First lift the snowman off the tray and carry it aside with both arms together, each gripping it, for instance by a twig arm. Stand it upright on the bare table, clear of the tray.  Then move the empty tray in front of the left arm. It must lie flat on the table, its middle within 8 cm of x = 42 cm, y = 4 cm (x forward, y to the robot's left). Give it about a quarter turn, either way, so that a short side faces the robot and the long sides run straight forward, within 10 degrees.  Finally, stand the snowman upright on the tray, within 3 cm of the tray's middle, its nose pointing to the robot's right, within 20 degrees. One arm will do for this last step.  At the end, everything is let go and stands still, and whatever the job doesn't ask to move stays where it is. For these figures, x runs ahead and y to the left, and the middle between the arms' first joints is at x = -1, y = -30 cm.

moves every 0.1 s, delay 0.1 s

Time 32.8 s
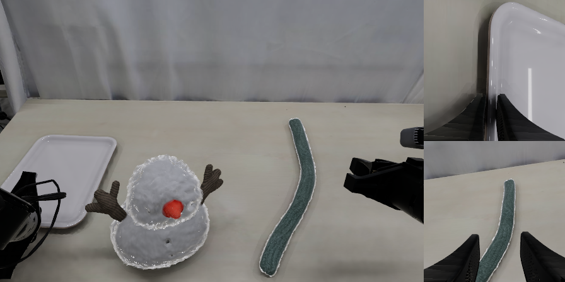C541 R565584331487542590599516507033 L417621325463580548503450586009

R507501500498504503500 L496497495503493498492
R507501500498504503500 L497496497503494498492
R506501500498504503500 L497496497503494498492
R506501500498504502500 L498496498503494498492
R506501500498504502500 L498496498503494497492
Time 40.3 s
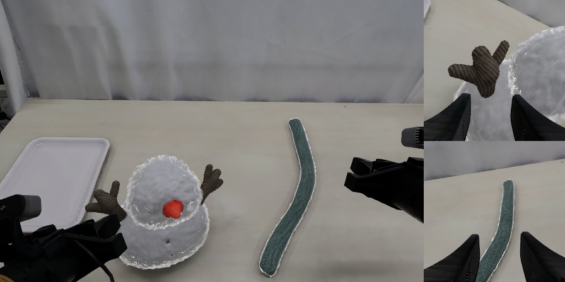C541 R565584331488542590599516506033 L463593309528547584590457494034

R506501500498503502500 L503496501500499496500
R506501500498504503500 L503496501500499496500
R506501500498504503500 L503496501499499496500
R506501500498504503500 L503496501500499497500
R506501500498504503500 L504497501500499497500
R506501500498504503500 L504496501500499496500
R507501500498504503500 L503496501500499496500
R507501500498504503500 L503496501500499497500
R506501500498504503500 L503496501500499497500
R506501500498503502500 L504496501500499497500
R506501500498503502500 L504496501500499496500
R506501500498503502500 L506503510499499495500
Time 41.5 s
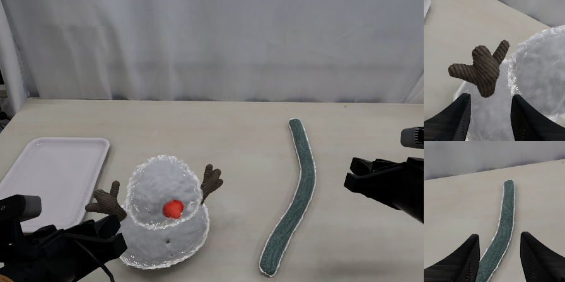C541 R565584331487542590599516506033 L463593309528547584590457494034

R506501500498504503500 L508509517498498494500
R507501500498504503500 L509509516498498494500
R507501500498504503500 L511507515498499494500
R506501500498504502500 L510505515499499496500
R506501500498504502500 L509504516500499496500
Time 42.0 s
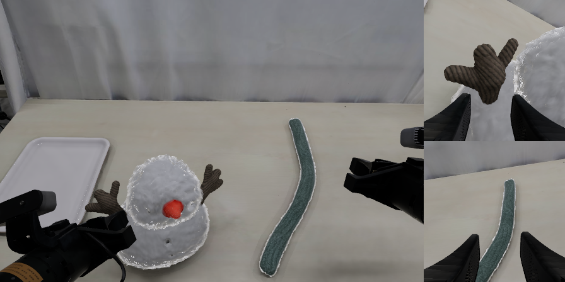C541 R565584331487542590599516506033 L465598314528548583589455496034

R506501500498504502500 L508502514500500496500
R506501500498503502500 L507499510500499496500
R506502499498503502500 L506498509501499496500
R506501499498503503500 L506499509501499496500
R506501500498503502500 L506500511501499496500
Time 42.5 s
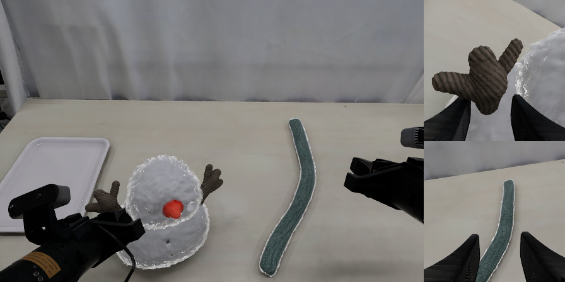C541 R565584331488542590599516506033 L466600317528549583589455496034

R506501500498504502500 L506499511501499496500
R507501500498504502500 L506498511501499497500
R507501500498504502500 L505497508501499497467
R506501500498503502500 L504496506501499497467
R506501500498503502500 L504495504501499496481
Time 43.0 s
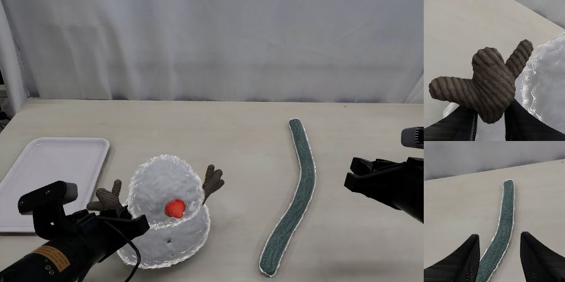C541 R565584331488542590599516506033 L467601319528548583589454496018

R505501499498503503500 L503496504500499497485
R506501500498503503500 L503496503500499497485
R506501500498504503500 L503497503500499497485
R507501500498504502500 L503497503500499497490
R506501500498504502500 L503496503500499497490
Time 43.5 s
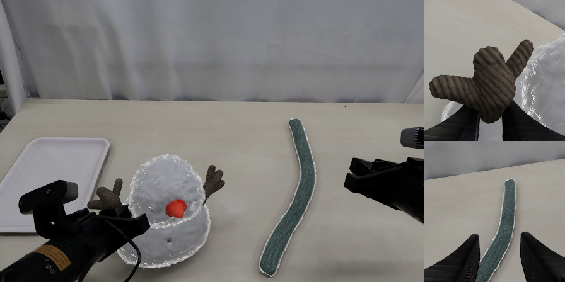C541 R565584331487542590598516506033 L468601320529548583589454496016

R506501500498504502500 L503496503500499497490
R506501500498503502500 L503497503500499497490
R506501500498503502500 L503497503500499497490
R506501500498503502500 L503496503500499497490
R506501500498503502500 L503496503500499497490
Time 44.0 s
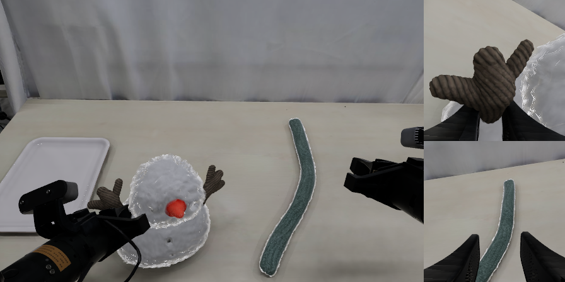C541 R565584331488542590599516506033 L468601320529548583589454496016

R506501500498504502500 L503497503500499497490
R506501500498504502500 L503496503500499497490
R506501500498504502500 L502496503500499497490
R506501500498503502500 L502497503500499497490
R506501499498503502500 L503497503500499497490
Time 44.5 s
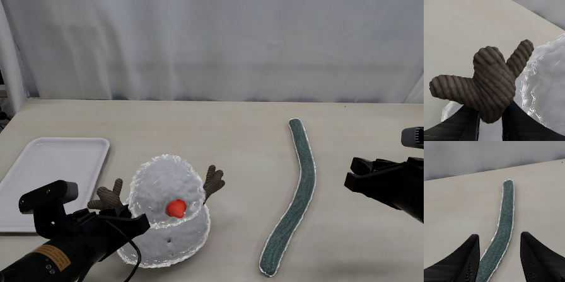C541 R566584331488542590599516506033 L468601320529548583589454496015

R506501500498503503500 L503497503500499497490
R506501500498503503500 L503496503500499497490
R506501500498504503500 L502497503500498497490
R507501500498504502500 L503497503500498497490
R506501500498504502500 L503497503500499497490
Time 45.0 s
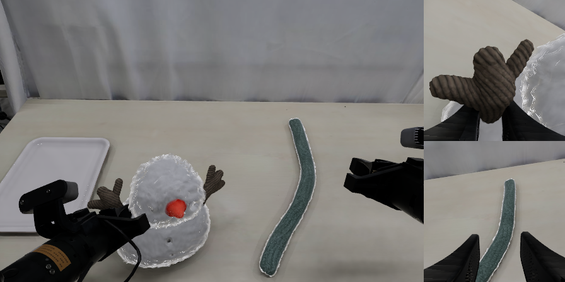C541 R565584331487542590598516506033 L468601320529548583589454496015

R507501500498504502500 L502496503500499497490
R507501500498504502500 L502496503500498497490
R506501500498503502500 L502497503500498497490
R506501500498503502500 L503497503500499497490
R506501499498503502500 L502496503500499497490
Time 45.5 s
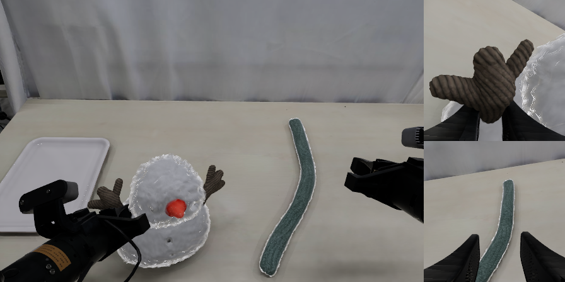C541 R565584331488542590598516506033 L468601320529548583589454496015

R505501500498503502500 L502497503500498497490
R506501500498503502500 L502497503500498497490
R506501500498503502500 L503496503500499497490
R506501500498504502500 L500483503500497497490
R506501500498504502500 L499471503500496497490
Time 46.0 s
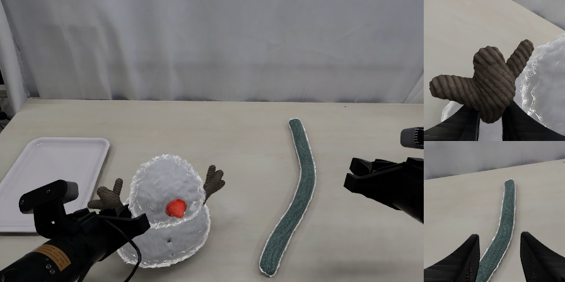C541 R565584331487542590599516507033 L468601320529548583589455496015

R506501500498504503500 L484464507500489496490
R506501500498503502500 L471462511502482495490
R506501500498503502500 L462473514502479495490
R506501500498503502500 L457483516502477495490
R506501500498503502500 L466489514502481495490
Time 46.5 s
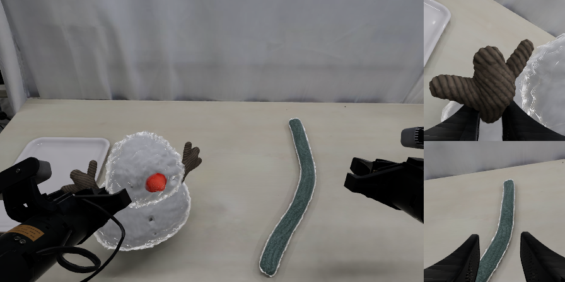C541 R565584331488542590599516506033 L456593322511550586589456514015

R506501500498504503500 L466488515504481495490
R506501500498504503500 L463488517505480495490
R506501500498504503500 L468488516505482496490
R506501500498504503500 L466489517504481496490
R507501500498504503500 L464490518504479496490
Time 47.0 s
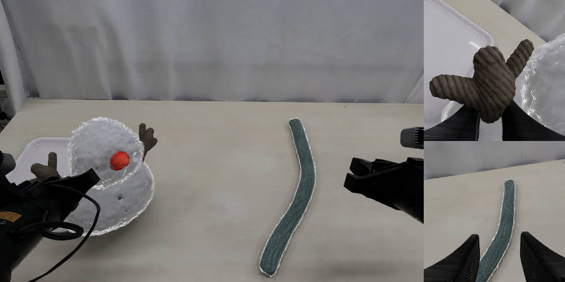C541 R565584331487542590599516506033 L442593326492550586583455534015

R507501500498504503500 L469491516504482496490
R506501500498504503500 L467491516504481496490
R506501500498504502500 L464491517504480496490
R506501500498503502500 L470491516505483497490
R507501500498504502500 L467490517505481497490
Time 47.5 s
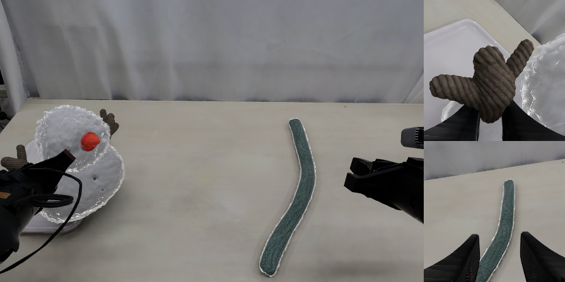C541 R565584331488542590599516506033 L429593331473550582573454551015

R506501500498503502500 L464491519505479497490
R506501500498503502500 L470490517505482497490
R506501500498503503500 L468493517505481498490
R506501500498504503500 L469496517504482498490
R506501500498504503500 L472497516504483498490
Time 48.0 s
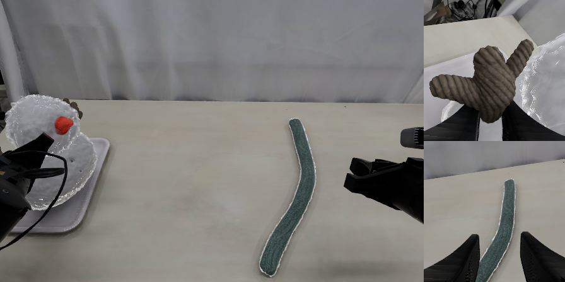C541 R565584331487542590599516507033 L417594337455550574559454566015

R506501500498504502500 L479502512505487498490
R507501500498504502500 L487506509505490499490
R507501500498504502500 L492507508505492498490
R506501500498503502500 L495504508506494498490
R506501500498503502500 L496500509507496498490
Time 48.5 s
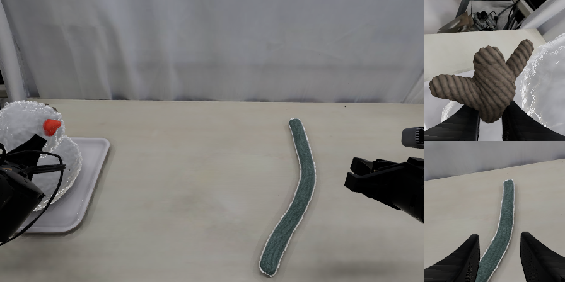C541 R565584331488542590598516506033 L410600339445550566549455575015

R506501500498503502500 L497499508506497499490
R506501500498503502500 L498501507505498499490
R506501500498504502500 L499503505504498499490
R506501500498504502500 L500505504503499498490
R506501500498504502500 L501506503502499498490
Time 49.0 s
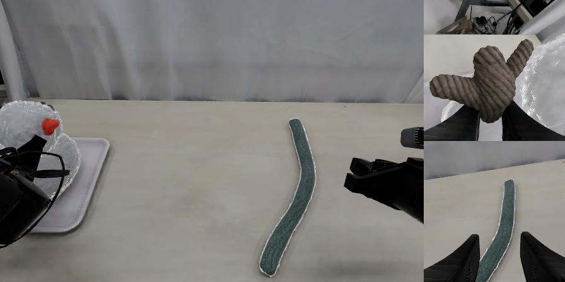C541 R565584331488542590599516506033 L410601340443547567547452574015

R506501500498503502500 L501505503
R506501499498503502500 L501505502
R506501500498503503500 L501504501
R505501500498503502500 L502504501
R506501500498504502500 L501504501
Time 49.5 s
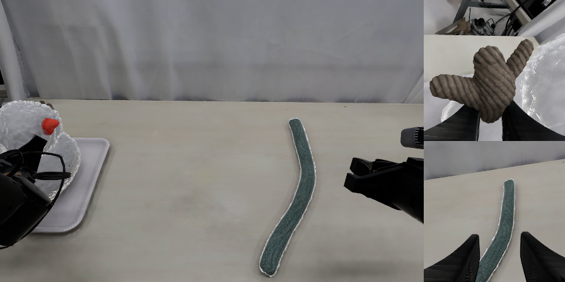C541 R565584331487542590598516506033 L409601341443546568547451573015

R506501500498504502500 L501504501
R507501500498504502500 L502504501
R506501500498503502500 L502504501
R506501500498503502500 L501504501
R506501500498503503500 L501504501
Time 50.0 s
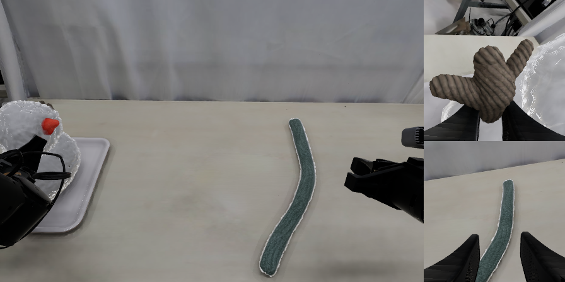C541 R565584331488542590599516506033 L409601341443546568547451573015

R505501500498503502500 L501504501
R506501500498504502500 L501504501
R506501500498504502500 L502504501
R507501500498504502500 L501504501
R506501500498503502500 L502503501
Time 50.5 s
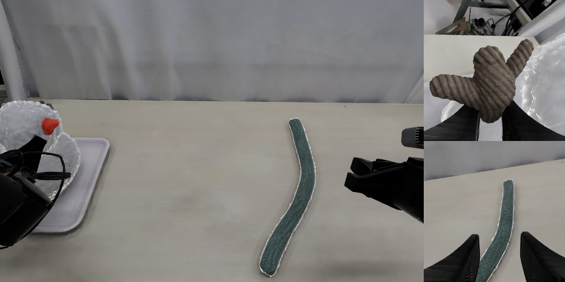C541 R566584331488542590599516506033 L409601341443546568547450573015

R506501499498503502500 L502503501
R506501499498503503500 L502503501
R505501500498503502500 L502503501
R506501500498504502500 L502503501
R506501500498504502500 L502503501
